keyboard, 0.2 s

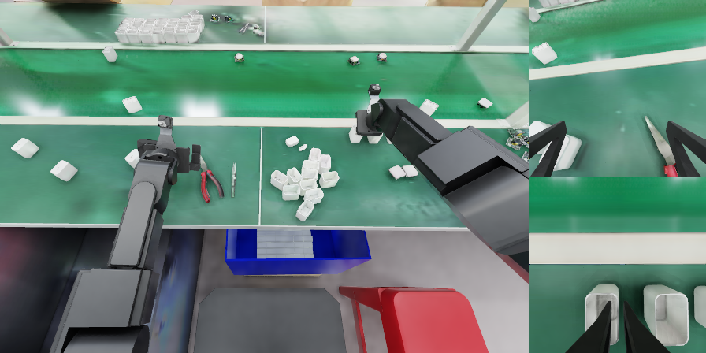R 315 580 503, 0 91 42, 100 0 0, 12. L -239 520 389, -8 55 83, 99 16 -1, 99. Base. Camera 621, 0 87 49, 100 0 0

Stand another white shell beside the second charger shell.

R> s3 k1 e1
